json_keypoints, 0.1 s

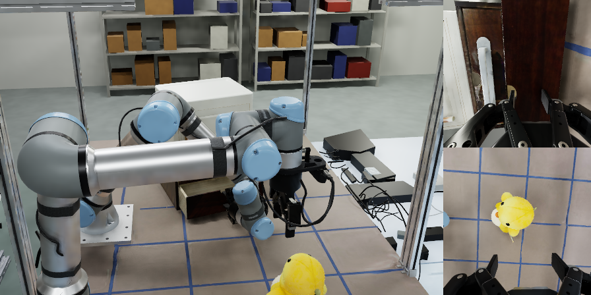R 535 -220 344, 1 -2 -100, 7 -100 2, 87. L 480 385 75, -25 95 -18, 5 -17 -98, 49. Camera 256 -1149 988, 12 90 -41, 99 -13 0
{"right": {"points": [533.0, -217.5, 464.0, 530.7, -166.8, 342.8, 538.7, -273.7, 345.4]}, "left": {"points": [510.3, 270.9, 95.6, 481.3, 379.1, 40.4, 478.2, 390.9, 108.8]}}

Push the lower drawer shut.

{"right": {"points": [533.0, -217.5, 464.1, 530.7, -166.5, 342.9, 538.7, -274.0, 345.4]}, "left": {"points": [508.1, 280.0, 95.9, 479.1, 388.2, 40.5, 475.8, 400.0, 108.9]}}
